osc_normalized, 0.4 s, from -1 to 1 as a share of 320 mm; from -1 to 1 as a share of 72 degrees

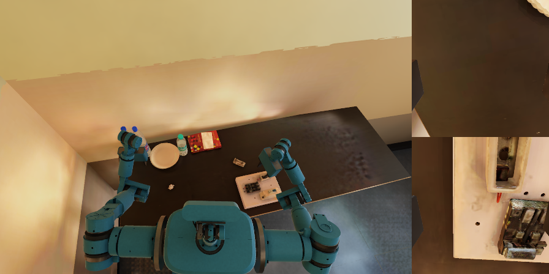R 444 -313 115, -6 16 -98, -93 -36 0, 71. L 464 423 145, 0 0 -100, 2 -100 0, 72. Camera -113 15 1344, 54 1 -84, 3 -100 0

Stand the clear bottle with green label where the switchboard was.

[0.047, 0.049, 0.084, 0.000, 0.000, 0.000, -0.99, 0.000, 0.000, 0.000, 0.000, 0.000, 0.000, -1.00]
